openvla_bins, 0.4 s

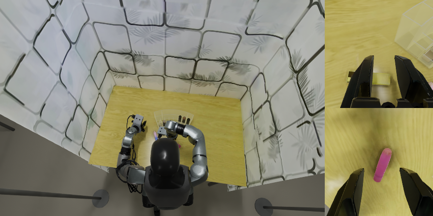R 63 203 1147, 5 51 86, 40 -80 45, 44. L -124 85 1190, 37 -41 84, 90 38 -21, 26. Camera 1177, -2 -47 -88

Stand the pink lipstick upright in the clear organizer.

129 138 135 118 145 115 141 128 128 128 128 128 128 78
